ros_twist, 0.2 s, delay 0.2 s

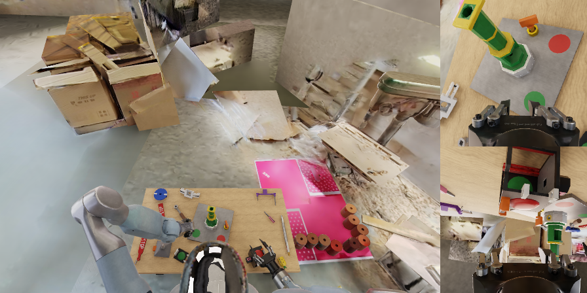R 339 -216 495, 86 44 -28, -47 88 -7, 60. L 443 115 461, 41 -28 -87, -91 -17 -38, 31. Camera -59 1 1676, 68 -3 -74, -1 -100 2

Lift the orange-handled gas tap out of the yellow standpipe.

right_twist: {linear: {x: 0.000, y: -0.002, z: 0.000}, angular: {x: 0.00, y: 0.00, z: 0.00}}
right_gripper: {position: 0.061}
left_twist: {linear: {x: -0.011, y: -0.073, z: 0.015}, angular: {x: 0.38, y: -0.01, z: -0.64}}
left_gripper: {position: 0.030}
